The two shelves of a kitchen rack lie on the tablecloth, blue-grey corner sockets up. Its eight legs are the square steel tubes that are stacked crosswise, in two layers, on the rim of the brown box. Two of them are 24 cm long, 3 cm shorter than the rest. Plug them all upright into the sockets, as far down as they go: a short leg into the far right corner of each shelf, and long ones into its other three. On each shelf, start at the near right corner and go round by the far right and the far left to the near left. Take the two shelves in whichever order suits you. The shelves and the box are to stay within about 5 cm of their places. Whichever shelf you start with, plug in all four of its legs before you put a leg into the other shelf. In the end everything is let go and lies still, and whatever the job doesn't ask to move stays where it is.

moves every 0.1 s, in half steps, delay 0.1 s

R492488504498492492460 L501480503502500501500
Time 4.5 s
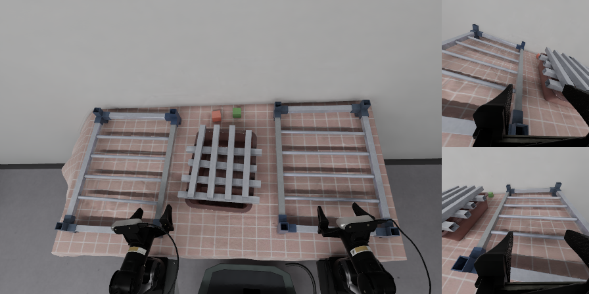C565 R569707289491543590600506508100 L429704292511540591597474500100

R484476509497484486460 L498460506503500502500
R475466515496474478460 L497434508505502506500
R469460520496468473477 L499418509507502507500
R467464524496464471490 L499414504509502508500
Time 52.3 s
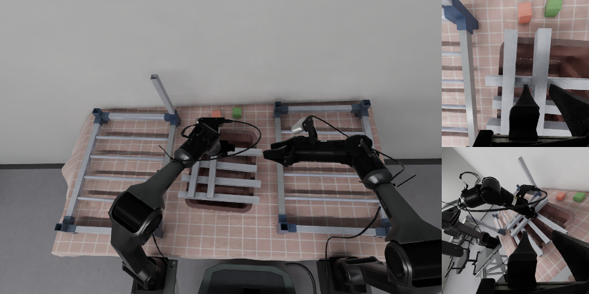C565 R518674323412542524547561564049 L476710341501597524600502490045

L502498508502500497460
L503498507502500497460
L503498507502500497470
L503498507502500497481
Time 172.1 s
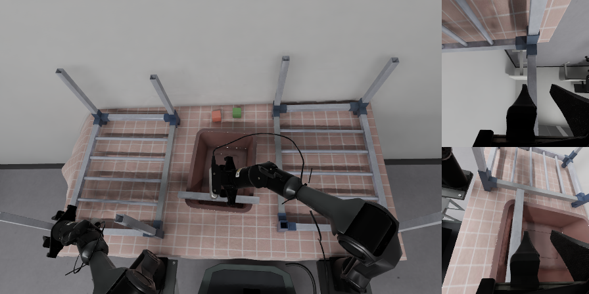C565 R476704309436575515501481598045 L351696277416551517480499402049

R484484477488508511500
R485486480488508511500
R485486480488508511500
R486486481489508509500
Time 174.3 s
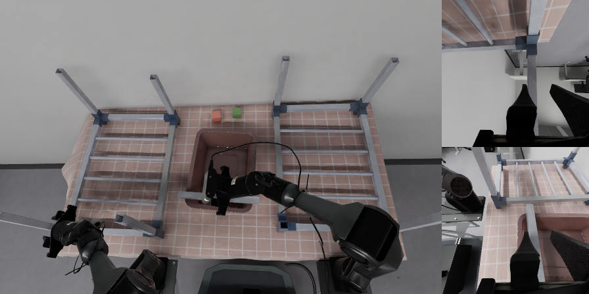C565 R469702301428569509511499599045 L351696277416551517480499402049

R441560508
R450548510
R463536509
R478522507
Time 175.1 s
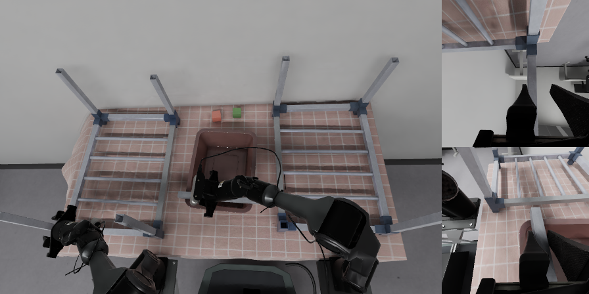C565 R459711302428569509513500599025 L351696277416551517480499402049

R496510502501498498481
R497508501501498498481
R500508500501498498481
R500508500
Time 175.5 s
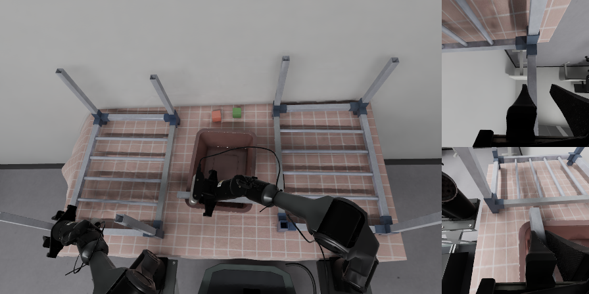C565 R459711302428569510513500599020 L351696277416551517480499402049

R501508498
R519490496
R538474494
R549464492
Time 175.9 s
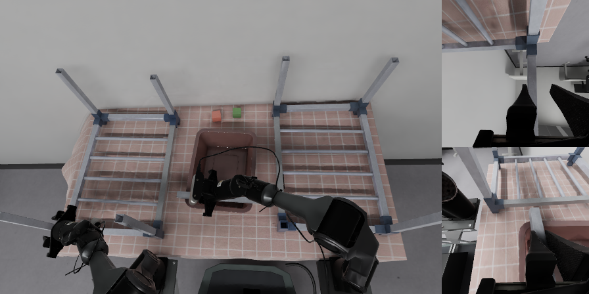C565 R459711302428569510512499599020 L351696277416551517480499402049

R551452493
R548444497
R546438497
R533452498
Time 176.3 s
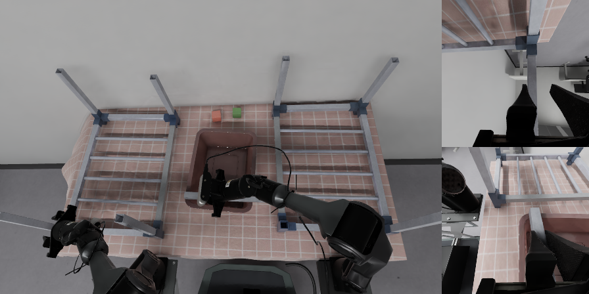C565 R466707301429570509510498599020 L351696277416551517480499402049

R520466499
R511478498
R508482498
R507480500
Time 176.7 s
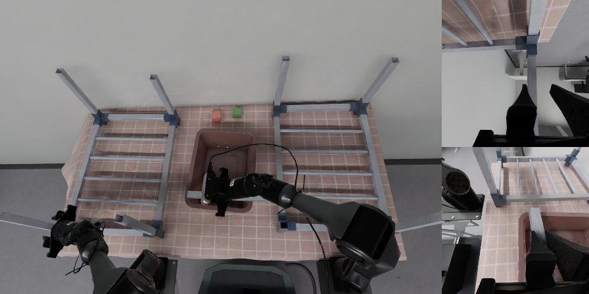C565 R469704301429570509510498599020 L351696277416551517480499402049

R504482501
R502488501
R500496500
hold
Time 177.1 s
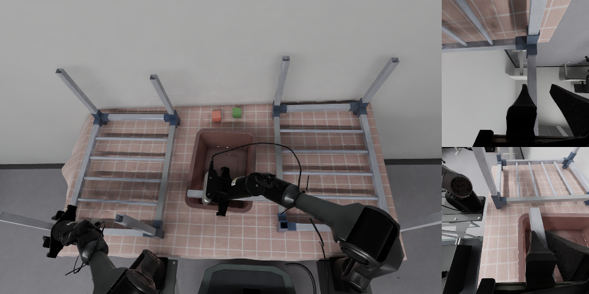C565 R470702301428569509511498599020 L351696277416551517480499402049

hold
R517492497494506498490
R533484494489510498490
R544484491478520497490
R546490493470526499490
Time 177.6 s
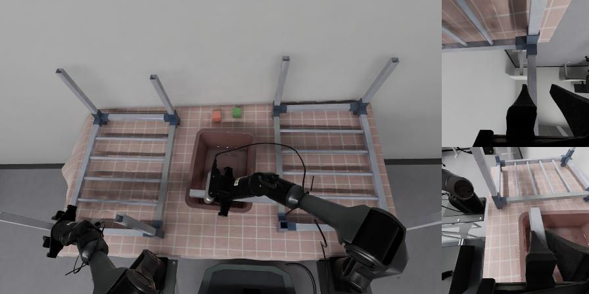C565 R473700300429570509515502599020 L351696277416551517480499402049

R543498490464530500490
R540502491464532500490
R536502490464532500490
R533500491464534500490
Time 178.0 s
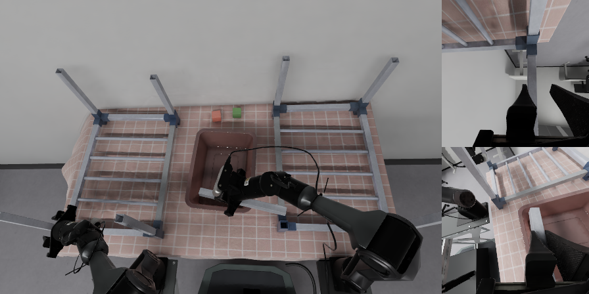C565 R480699298431572507531521593020 L351696277416551517480499402049

R531498490464534500490
R532498488465534498490
R532498488465534498490
R534498489465534498490
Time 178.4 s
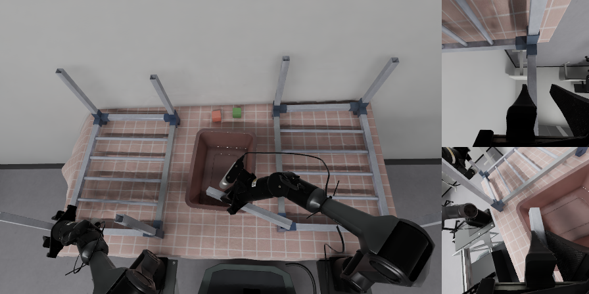C565 R485698297432573507548538579020 L351696277416551517480499402049

R532498488465534498490
R532496488465534498490
R532498488465534498490
R532498488465534498490
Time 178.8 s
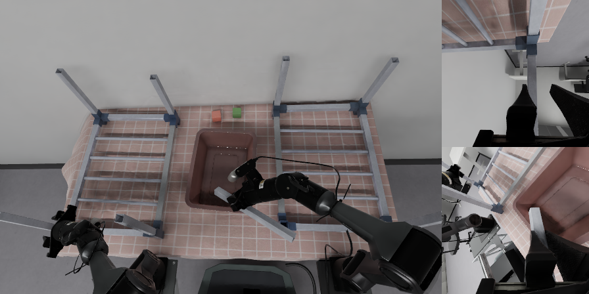C565 R490697295433574505562552559020 L351696277416551517480499402049

R531500487466534496490
R531498487466536496490
R531498487466536496490
R531500487466536496490
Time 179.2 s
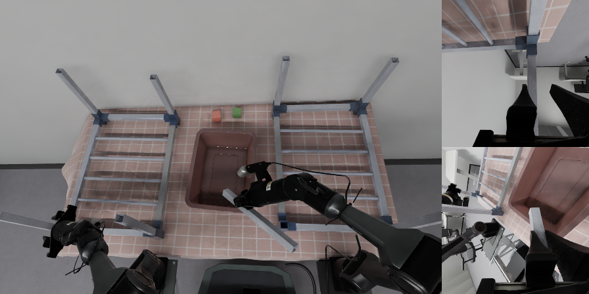C565 R496696293435576504572560534020 L351696277416551517480499402049

R531500487466536496490
R531500487466536496490
R529498486467536495490
R529498486467536495490
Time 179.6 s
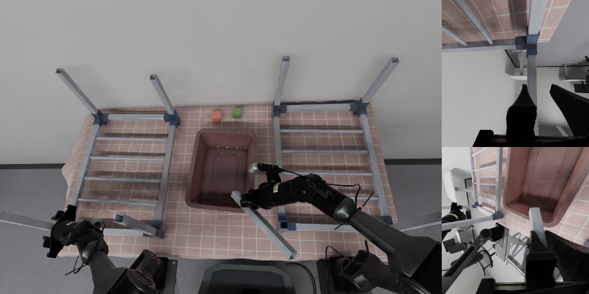C565 R500695291437577502577563507020 L351696277416551517480499402049

R529500486467536495490
R531500487467536495490
R531500487467536495490
R529498486467536495490
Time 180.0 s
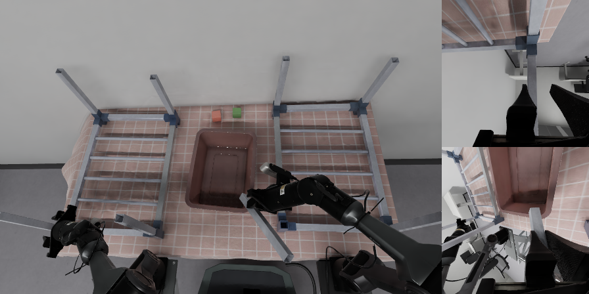C565 R505694288439579501577560480020 L351696277416551517480499402049

R529500486467538495490
R529500486467538495490
R529500486467538495490
R529500486467538495490
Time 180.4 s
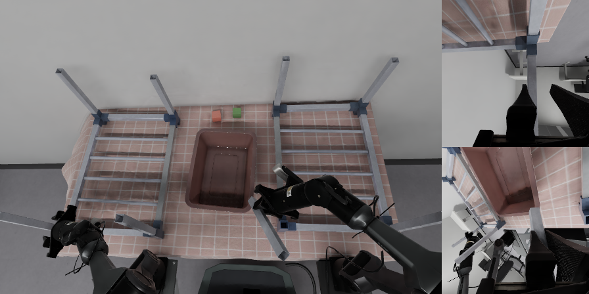C565 R510693286441580500571553454020 L351696277416551517480499402049

R529500486467538495490
R530500484467538495490
R528500483468536493490
R528500483468536493490
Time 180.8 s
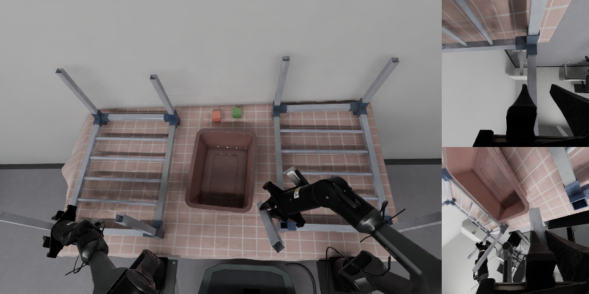C565 R514692284442581499560541431020 L351696277416551517480499402049

R528502483468538493490
R528502483467538495490
R527502485466538494490
R527502485466538494490
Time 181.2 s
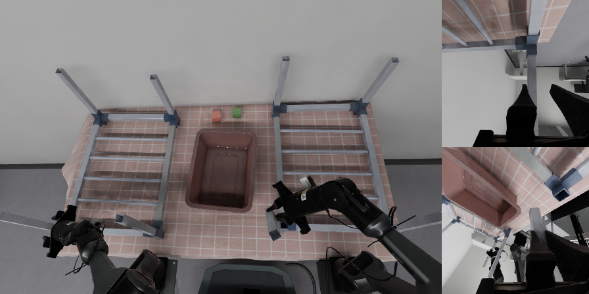C565 R519691282444583497544527414020 L351696277416551517480499402049

R526502484466538494490
R526502484468538493490
R526504484468538493490
R527506485467538495490
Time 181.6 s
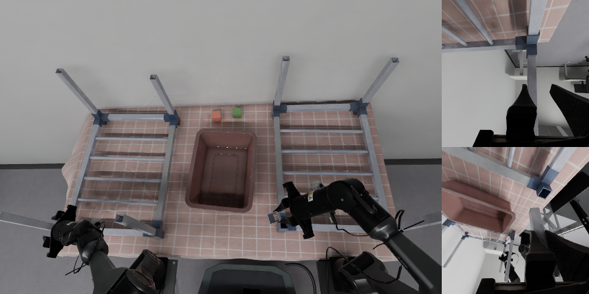C565 R523691279445583494525510404020 L351696277416551517480499402049

R526506486467538495490
R525508485466536496490
R520512482466532496490
R513516480466528496490
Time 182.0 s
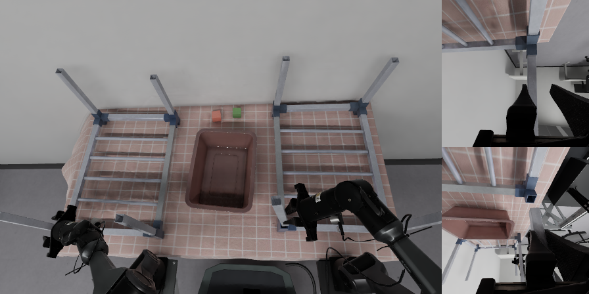C565 R528692278446584492504493400020 L351696277416551517480499402049

R508516481471520497490
R502516489481512499490
R498518496488506499490
R494520501493502500490
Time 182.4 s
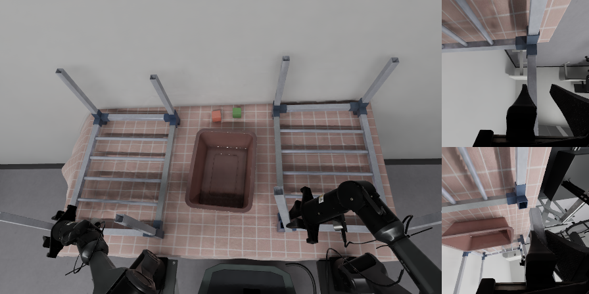C565 R530694275446583488493482402020 L351696277416551517480499402049

R493516503
R491516506
R493518507
R493516507
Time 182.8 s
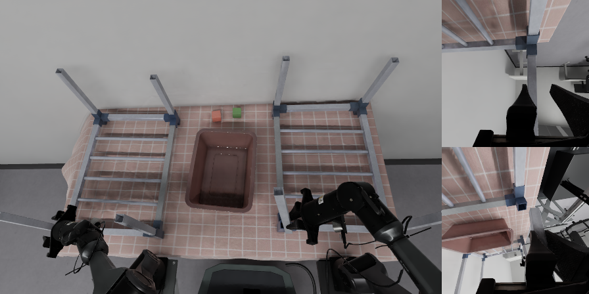C565 R530695275446583488492480402020 L351696277416551517480499402049

R494514505
R492510504
R493508503
R493508503
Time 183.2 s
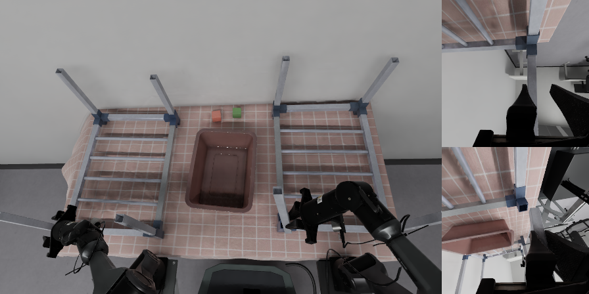C565 R530696276446583487492480402020 L351696277416551517480499402049

R494508501
R494506501
R497504501
hold
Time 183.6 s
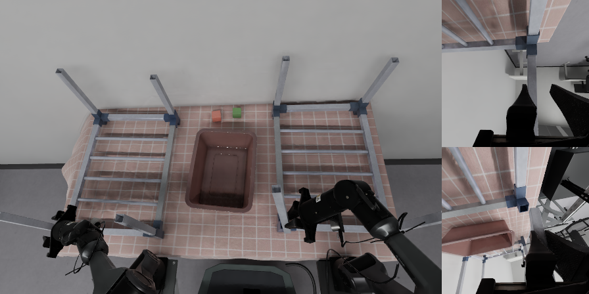C565 R529697276446583486492478403020 L351696277416551517480499402049

hold
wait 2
R502510501
R504522505
R500526507
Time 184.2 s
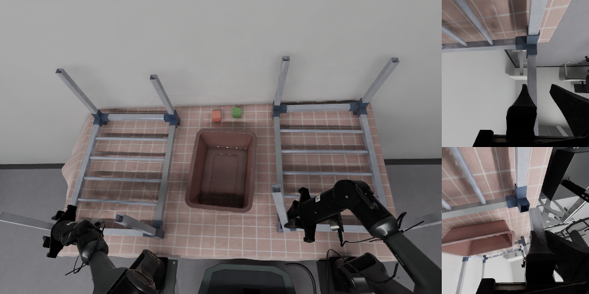C565 R529698276446583486492478403020 L351696277416551517480499402049

R497524512
R494516515
R494514515
R497514512
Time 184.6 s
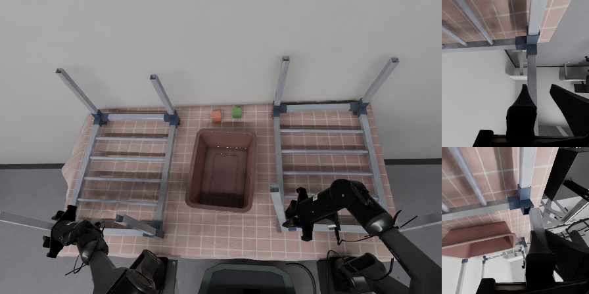C565 R528701277445583486492479403020 L351696277416551517480499402049

R497514512
R495512514
R492512516
R489510519
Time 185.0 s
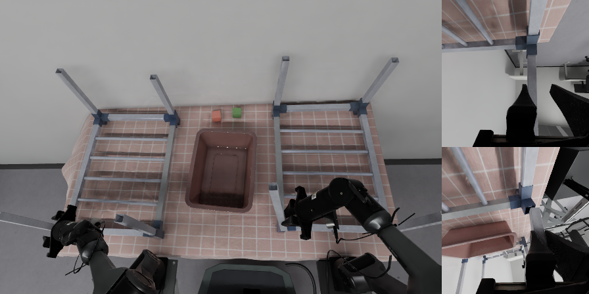C565 R527701278445582485493478403020 L351696277416551517480499402049

R487510520
R490510522
R491512523
R496512524
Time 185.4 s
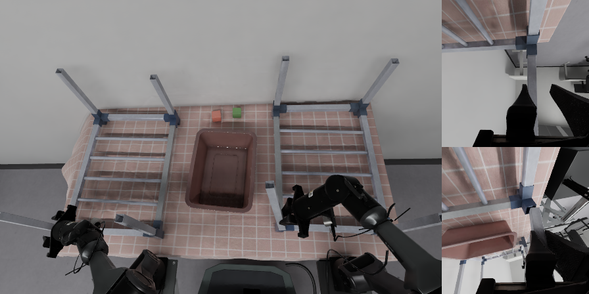C565 R526701279445582484494477403020 L351696277416551517480499402049

R497512522
R501512520509504501490
R505512518513504506490
R504512515513502506490
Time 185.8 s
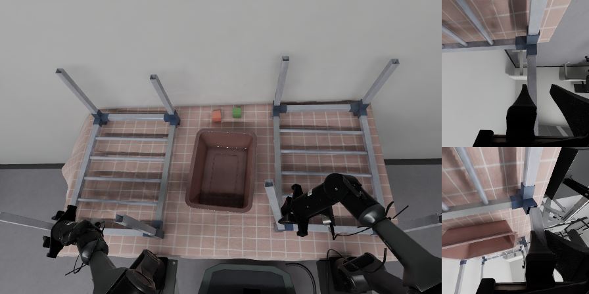C565 R526701280445582484494476403020 L351696277416551517480499402049

R504516515511502502490
R504514515508502498490
R505514513509502497490
R505514513509502497490
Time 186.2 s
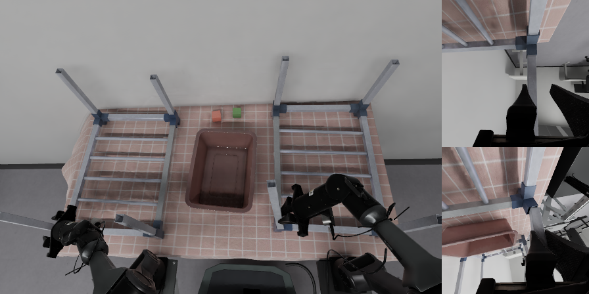C565 R525702280442580484495477403020 L351696277416551517480499402049

R505514513507504497490
R507514514507504497490
R505514513507504497490
R505514513507502497490
R505514513507502497490
R505514513507502497490
R505514513507502497490
R505514513507502497490
R504510515506506495490
R503508517506510495490
R500506517504510493490
R498506518503506492490
R495506518504502493490
R493504517503502495490
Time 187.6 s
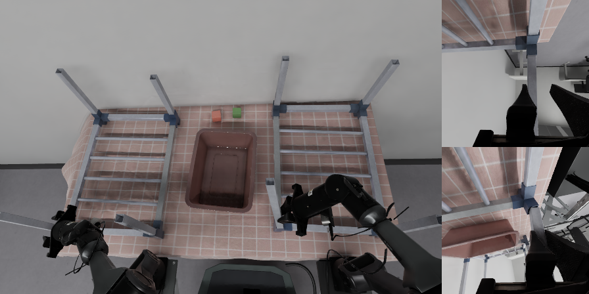C565 R525702280443581486491477403020 L351696277416551517480499402049

R493506517505502496490
R494508515506502499490
R494508515506502499490
R497508515506502499490
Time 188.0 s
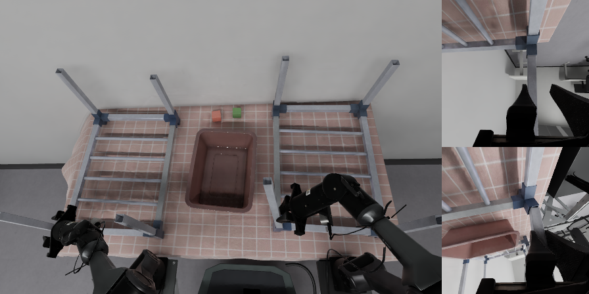C565 R524702281444582485491477403020 L351696277416551517480499402049

R497506515506502499490
R497506515506502499490
R497506515506502499490
R498504513506502499490
R498504513506502499490
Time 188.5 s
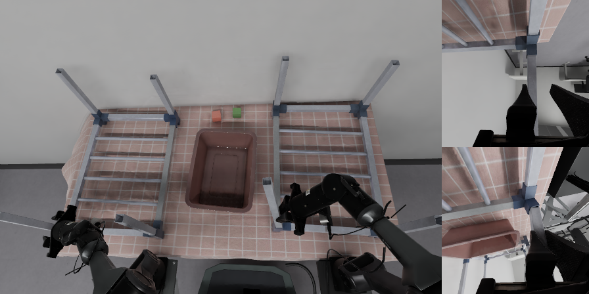C565 R524702281444582486491477403020 L351696277416551517480499402049

R499504512
R500500510
R502500508
R502500508
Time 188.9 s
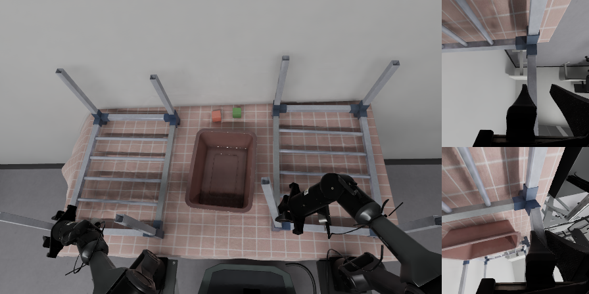C565 R524703281445582485491477403020 L351696277416551517480499402049

R500500507
R501500506
R501500506
R501500506
R501500503
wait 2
R502502501507504504490
R502502501512508508490
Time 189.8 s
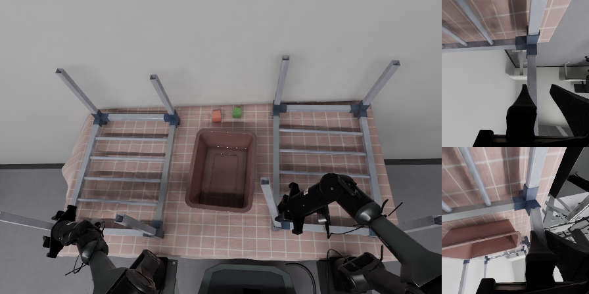C565 R523703282445582486491478403020 L351696277416551517480499402049

R504504498517508511490
R506506495520506513490
R508510491520502516490
R508512491520502516490
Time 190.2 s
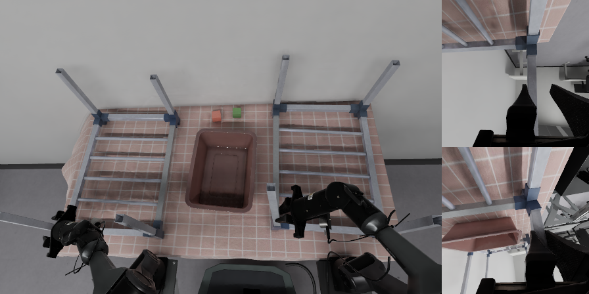C565 R524703281439579495490486402020 L351696277416551517480499402049

R507508493514502512490
R506508492510502510490
R507508490510500510490
R507506490509500508490
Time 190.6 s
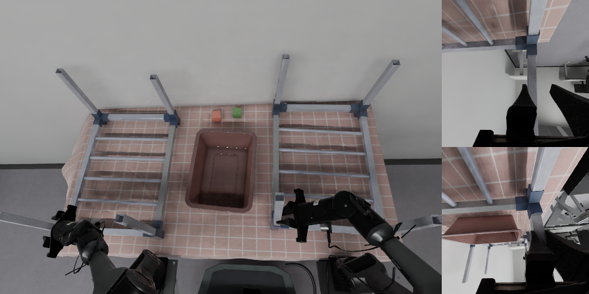C565 R525706280434575502490494401020 L351696277416551517480499402049

R507506490508500510490
R506506487508502510490
R503504488504502508490
R502500489
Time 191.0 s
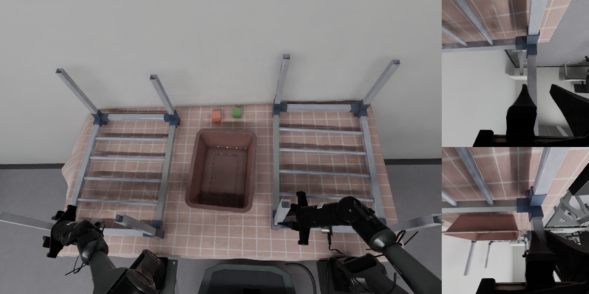C565 R526708280432573507490500401020 L351696277416551517480499402049

R501496491
R500494490
R500494490
R500494490
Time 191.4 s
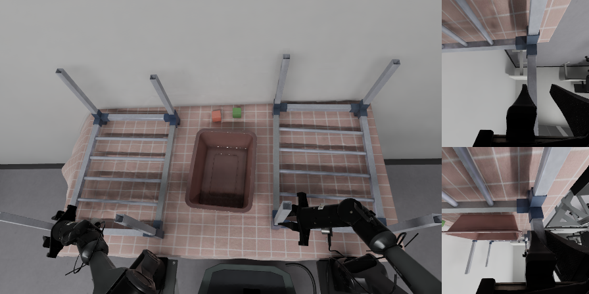C565 R526708280431572508489500401020 L351696277416551517480499402049

R498494492
R498494492
R497496493
R497496493
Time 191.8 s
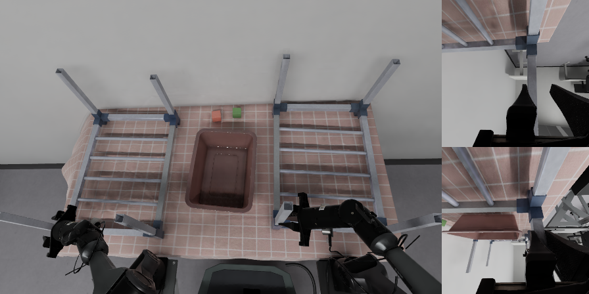C565 R526708280431572508488501401020 L351696277416551517480499402049

R497498493
R498498496
R498498496
R498498496
R498498496
R498498496
R498498496
R498498496
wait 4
R498504499
R498510499
R498512499
R498516499
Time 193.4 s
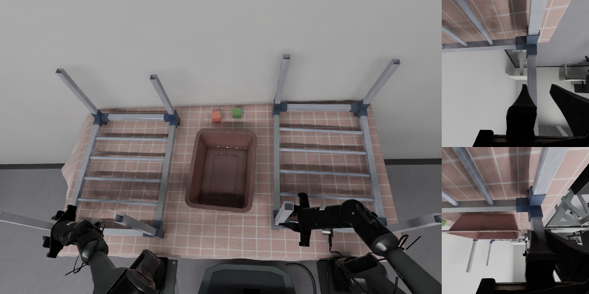C565 R526707279431572508489501401020 L351696277416551517480499402049

R500516500500500500531
R500514500500502500531
R500510500498502499524
R502512501498502499505
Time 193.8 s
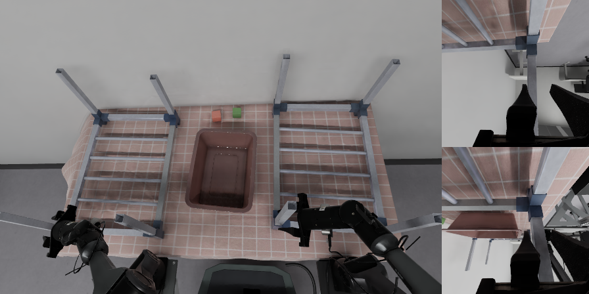C565 R526708279430571509489502401047 L351696277416551517480499402049

R503512502
R503512502
R503510499
R502508501
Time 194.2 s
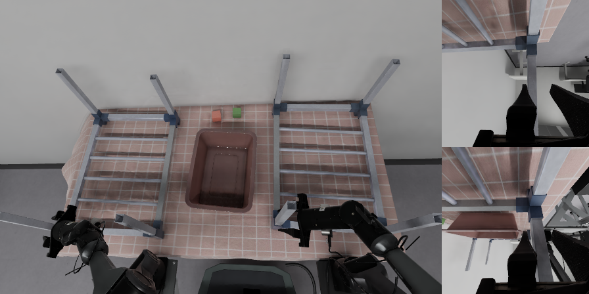C565 R526708279430571509489502401049 L351696277416551517480499402049

R502504501
R518496502
R534490504
R542486502
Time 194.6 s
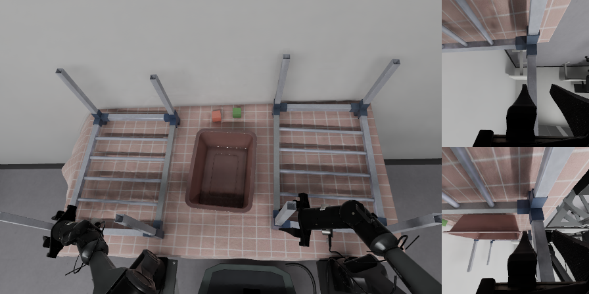C565 R527709280430571510487501401049 L351696277416551517480499402049

R540484498
R534482499
R523484499503494499500
R518484498503494499500
